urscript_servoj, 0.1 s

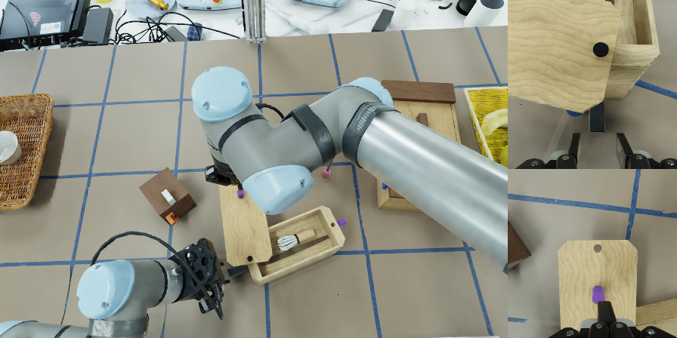R joints 121 -73 96 -114 -91 24, 434 46 175, 0 0 -100, 13 -99 0, 2. L joints -97 -80 -157 -20 66 60, 263 100 65, 15 -42 -89, -94 -35 0, 36. Camera 174 -3 817, 41 3 -91, -3 -100 -4
servoj([2.1182, -1.2763, 1.6723, -1.9851, -1.5840, 0.4148]) # right
rq_move(249) # right
servoj([-1.6879, -1.3973, -2.7340, -0.3548, 1.1531, 1.0523]) # left
rq_move(151) # left

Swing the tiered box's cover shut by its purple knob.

servoj([2.1267, -1.2726, 1.6674, -1.9834, -1.5848, 0.4200]) # right
rq_move(250) # right
rq_move(152) # left
